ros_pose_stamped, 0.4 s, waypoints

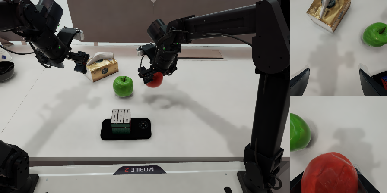R 370 -54 78, 33 23 -92, 58 -82 0, 71. L 330 222 151, 44 -16 -88, -34 -94 0, 86. Camera -199 1 512, 73 -3 -68, -3 -100 2
right_pose: {position: {x: 0.3702, y: -0.0540, z: 0.0780}, orientation: {x: -0.933, y: -0.295, z: -0.195, w: 0.062}}
right_gripper: {position: 0.0714}
left_pose: {position: {x: 0.3302, y: 0.2218, z: 0.1506}, orientation: {x: 0.956, y: -0.166, z: 0.238, w: 0.040}}
left_gripper: {position: 0.0864}

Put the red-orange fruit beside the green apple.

right_pose: {position: {x: 0.3798, y: -0.0404, z: 0.0388}, orientation: {x: -0.934, y: -0.294, z: -0.195, w: 0.062}}
right_gripper: {position: 0.0582}
left_pose: {position: {x: 0.3290, y: 0.2216, z: 0.1505}, orientation: {x: 0.956, y: -0.168, z: 0.236, w: 0.041}}
left_gripper: {position: 0.0878}
